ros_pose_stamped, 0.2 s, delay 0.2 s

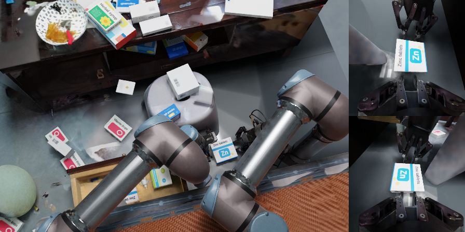R 386 -390 22, 1 51 -86, 100 8 6, 33. L 376 -243 23, -17 -32 -93, -98 -8 21, 32. Camera 67 2 1695, 31 -8 -95, -24 -97 0
right_pose: {position: {x: 0.3863, y: -0.3897, z: 0.0217}, orientation: {x: -0.649, y: -0.713, z: -0.201, w: 0.175}}
right_gripper: {position: 0.0326}
left_pose: {position: {x: 0.3764, y: -0.2430, z: 0.0229}, orientation: {x: 0.733, y: -0.655, z: 0.045, w: 0.181}}
left_gripper: {position: 0.0324}

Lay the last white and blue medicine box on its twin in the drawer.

right_pose: {position: {x: 0.3848, y: -0.3817, z: 0.0218}, orientation: {x: -0.649, y: -0.712, z: -0.201, w: 0.176}}
right_gripper: {position: 0.0325}
left_pose: {position: {x: 0.3764, y: -0.2431, z: 0.0230}, orientation: {x: 0.733, y: -0.655, z: 0.045, w: 0.181}}
left_gripper: {position: 0.0317}
